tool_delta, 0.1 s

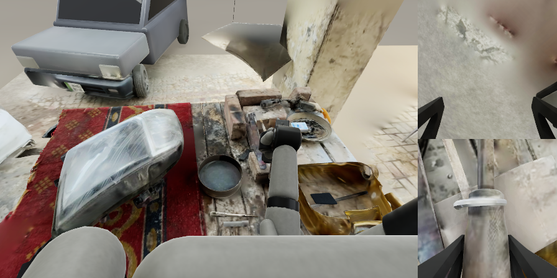R 239 574 455, 25 87 43, 95 -13 -28, 43. L -483 762 -64, -33 92 -21, 70 39 59, 89. Base. Camera 661, -1 72 69, 100 1 0

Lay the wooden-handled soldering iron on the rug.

R501500499501500500457 L500500500 B500500500
